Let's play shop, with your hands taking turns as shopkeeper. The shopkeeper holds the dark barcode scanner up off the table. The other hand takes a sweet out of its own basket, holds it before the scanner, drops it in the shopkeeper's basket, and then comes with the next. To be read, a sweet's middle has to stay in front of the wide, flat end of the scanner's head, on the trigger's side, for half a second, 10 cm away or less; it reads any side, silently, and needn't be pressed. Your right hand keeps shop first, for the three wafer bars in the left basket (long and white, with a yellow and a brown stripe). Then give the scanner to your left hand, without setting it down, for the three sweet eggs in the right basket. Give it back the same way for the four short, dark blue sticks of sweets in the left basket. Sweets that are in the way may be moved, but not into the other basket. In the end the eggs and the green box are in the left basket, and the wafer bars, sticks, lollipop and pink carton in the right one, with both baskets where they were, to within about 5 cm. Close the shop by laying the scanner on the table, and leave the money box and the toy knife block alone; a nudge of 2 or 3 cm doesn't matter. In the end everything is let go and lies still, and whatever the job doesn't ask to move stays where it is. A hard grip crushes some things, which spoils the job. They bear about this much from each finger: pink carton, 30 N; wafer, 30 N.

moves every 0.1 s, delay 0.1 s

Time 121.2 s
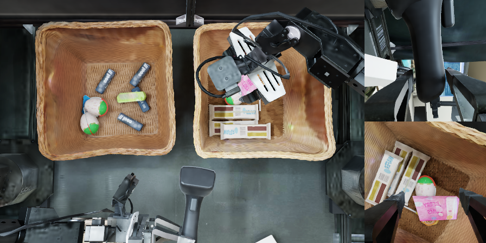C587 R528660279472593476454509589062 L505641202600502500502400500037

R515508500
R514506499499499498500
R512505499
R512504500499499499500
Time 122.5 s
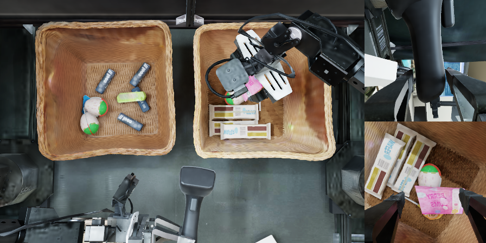C587 R534666280476594475452511587062 L505641202600502500502400500037

R503498499
R501499498
hold
hold
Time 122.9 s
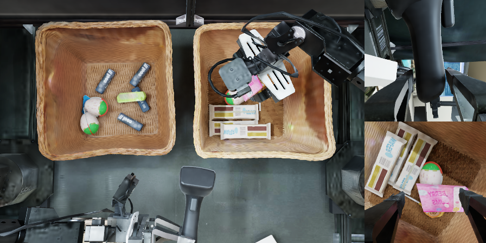C587 R535665280476594475452511587062 L505641202600502500502400500037

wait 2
R500512500499501498500
R500524500499502496500
R500537499498503494500
R499546498498504493500
R499541497498503493500
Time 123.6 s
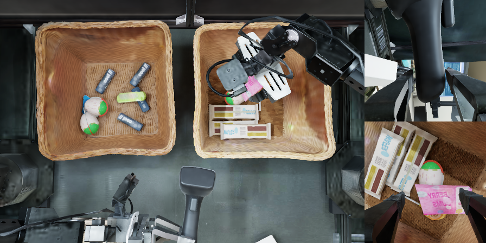C587 R535672280478594474455514588062 L505641202600502500502400500037

R500542495498502494500
R500544495499501495500
R500540495499501496500
R501536494499501497500
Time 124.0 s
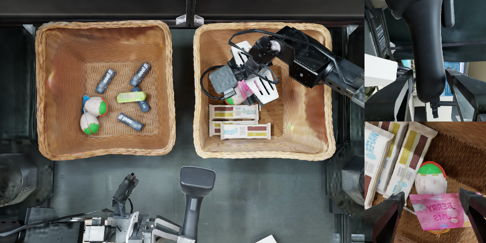C587 R535685280482595474459517590062 L505641202600502500502400500037

R501534493
R501528493
R500520494
R500513495
